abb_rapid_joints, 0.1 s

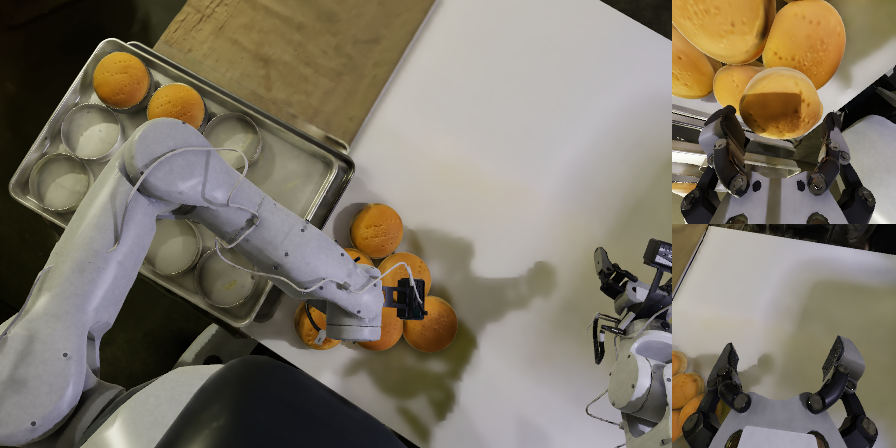R joints 23 -21 -44 -97 8 11 5, 553 -349 179, 78 21 -59, 24 -97 -2, 119. L joints 7 -78 20 -101 8 32 -65, 255 1 46, 0 0 -100, -87 -50 0, 100. Camera 227 11 1155, 13 8 -99, 52 -85 0
T_ROB_R: MoveAbsJ [23.1,-21.3,-44.2,-97.4,8.2,10.9,5.1], vmax, fine, tool0;
T_ROB_R: g_MoveTo 118.9;
T_ROB_L: MoveAbsJ [7.4,-77.9,20.4,-101.2,7.5,31.8,-65.0], vmax, fine, tool0;
T_ROB_L: g_MoveTo 100.2;

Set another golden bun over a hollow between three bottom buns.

T_ROB_R: g_MoveTo 120.2;
T_ROB_L: MoveAbsJ [4.9,-73.6,19.8,-107.0,6.9,33.1,-66.3], vmax, fine, tool0;
T_ROB_L: g_MoveTo 100.4;
